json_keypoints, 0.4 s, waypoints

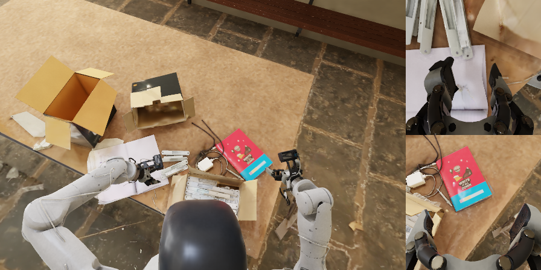R 458 -350 254, 78 20 -60, 24 -97 -1, 121. L 461 203 84, 19 -53 -83, -95 -31 -2, 51. Camera 70 -4 1225, 48 -1 -88, 0 -100 2
{"right": {"points": [364.7, -374.9, 326.1, 440.7, -282.3, 255.4, 475.0, -418.6, 253.5]}, "left": {"points": [438.5, 266.3, 183.2, 427.2, 191.8, 83.3, 494.7, 213.4, 84.6]}}

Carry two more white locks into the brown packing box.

{"left": {"points": [442.9, 285.9, 161.8, 439.5, 206.4, 63.8, 509.0, 242.5, 63.4]}}
